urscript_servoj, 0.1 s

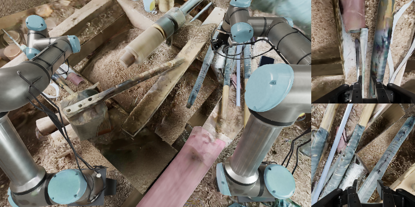R joints 86 -63 85 -112 -90 -13, 663 -301 148, 1 0 -100, -16 99 0, 46. L joints 95 -56 87 -129 -71 -42, 686 672 94, 10 34 -94, -76 63 15, 23. Camera -17 48 968, 42 1 -91, -2 -100 -2
servoj([1.4954, -1.1018, 1.4900, -1.9618, -1.5739, -0.2272]) # right
rq_move(122) # right
servoj([1.6617, -0.9706, 1.5106, -2.2553, -1.2347, -0.7333]) # left
rq_move(187) # left

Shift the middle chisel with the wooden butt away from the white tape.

servoj([1.3734, -1.0575, 1.5576, -2.0709, -1.5746, 0.0236]) # right
rq_move(188) # left
